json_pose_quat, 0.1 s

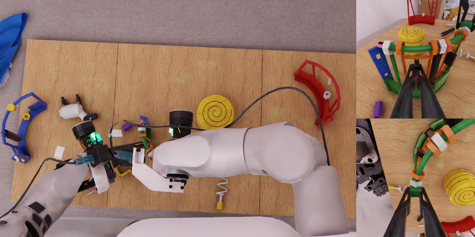R 219 27 137, -1 1 -100, 100 -9 -1, 11. L 259 93 102, 36 -92 -16, -93 -36 0, 4. Camera 141 26 1058, 18 0 -98, -3 -100 0
{"right": {"position": [0.219, 0.027, 0.137], "rotation": [0.006, -0.739, -0.674, 0.002], "gripper": 0.011}, "left": {"position": [0.259, 0.093, 0.102], "rotation": [0.367, 0.628, -0.430, 0.535], "gripper": 0.004}}

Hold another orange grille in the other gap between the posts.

{"right": {"position": [0.218, 0.029, 0.137], "rotation": [0.007, -0.741, -0.671, 0.002], "gripper": 0.000}, "left": {"position": [0.259, 0.095, 0.102], "rotation": [0.366, 0.626, -0.432, 0.536], "gripper": 0.000}}
